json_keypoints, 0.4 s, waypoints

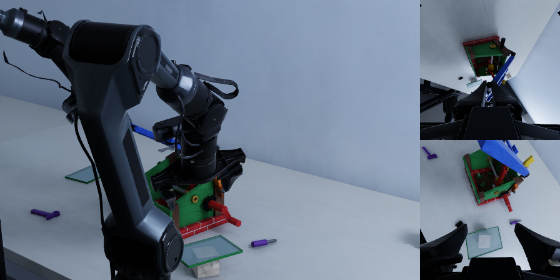R 246 -186 131, 39 36 -85, 85 -49 18, 99. L 310 70 198, 25 -62 -74, 89 -14 43, 12. Camera -577 -894 577, 73 61 -31, 64 -77 0
{"right": {"points": [199.4, -228.2, 232.8, 195.2, -156.4, 119.8, 296.8, -214.6, 141.8]}, "left": {"points": [279.4, 144.7, 286.7, 324.4, 68.0, 204.5, 295.4, 72.7, 190.7]}}

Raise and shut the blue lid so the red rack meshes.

{"right": {"points": [199.6, -228.3, 232.9, 194.9, -156.3, 119.8, 297.1, -214.7, 141.9]}, "left": {"points": [277.1, 144.5, 284.1, 317.1, 69.1, 199.2, 299.2, 71.8, 190.7]}}
